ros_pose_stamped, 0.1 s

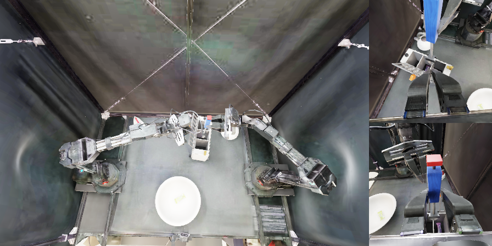R 206 -106 368, 11 96 -25, 99 -11 0, 22. L 186 -23 329, 28 -74 -61, -94 -34 -1, 0. Camera -166 17 1135, 44 0 -90, 2 -100 1
right_pose: {position: {x: 0.2060, y: -0.1059, z: 0.3676}, orientation: {x: -0.589, y: -0.528, z: -0.456, w: 0.407}}
right_gripper: {position: 0.0216}
left_pose: {position: {x: 0.1861, y: -0.0226, z: 0.3287}, orientation: {x: 0.733, y: -0.515, z: 0.366, w: 0.251}}
left_gripper: {position: 0.0000}

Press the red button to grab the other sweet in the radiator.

right_pose: {position: {x: 0.2278, y: -0.1057, z: 0.3576}, orientation: {x: -0.600, y: -0.517, z: -0.457, w: 0.405}}
right_gripper: {position: 0.0000}
left_pose: {position: {x: 0.1990, y: -0.0272, z: 0.3476}, orientation: {x: 0.730, y: -0.503, z: 0.385, w: 0.258}}
